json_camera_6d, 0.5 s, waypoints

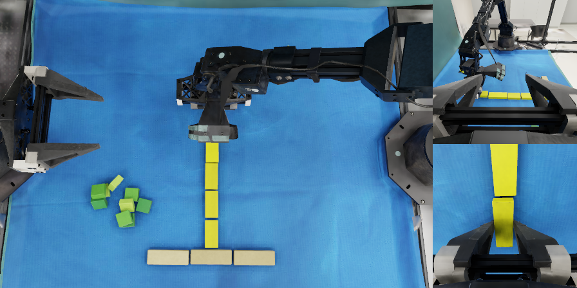R -6 -89 825, -2 23 97, -100 -1 -1, 27. L -183 -34 542, 99 3 12, 0 97 -24, 67. Camera 801, 2 -23 -97
{"right": {"position": [-0.006, -0.089, 0.825], "rotation": [-0.003, 0.974, -0.227, -1.000, -0.007, -0.014], "gripper": 0.027}, "left": {"position": [-0.183, -0.034, 0.542], "rotation": [0.123, -0.241, -0.963, 0.001, 0.970, -0.243], "gripper": 0.067}}

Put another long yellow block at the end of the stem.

{"right": {"position": [-0.006, -0.087, 0.827], "rotation": [-0.010, 0.974, -0.227, -1.000, -0.014, -0.017], "gripper": 0.048}, "left": {"position": [-0.183, -0.034, 0.542], "rotation": [0.121, -0.243, -0.962, 0.001, 0.970, -0.244], "gripper": 0.068}}
